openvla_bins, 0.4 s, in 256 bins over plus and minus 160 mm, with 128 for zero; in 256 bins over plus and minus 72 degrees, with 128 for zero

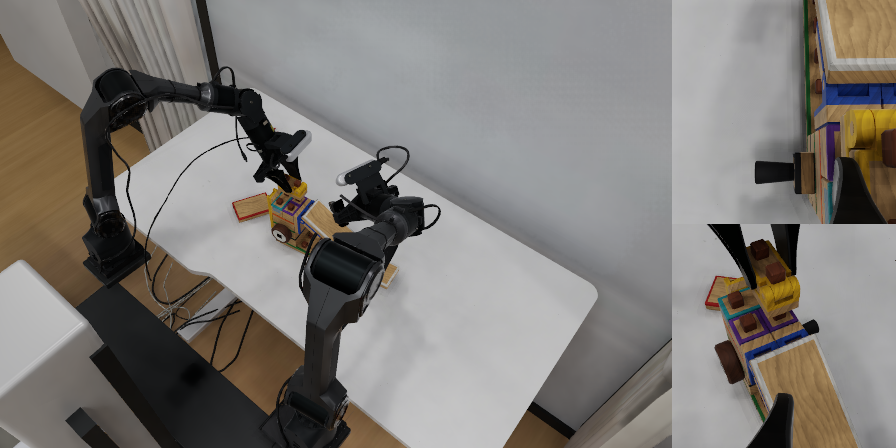R 30 -53 1198, -44 -18 88, 84 -42 33, 77. L -102 -94 1321, 43 74 52, -53 67 -52, 31. Camera 1182, 0 -61 -79

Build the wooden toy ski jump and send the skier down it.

128 128 128 128 128 128 197 128 127 127 128 128 128 0
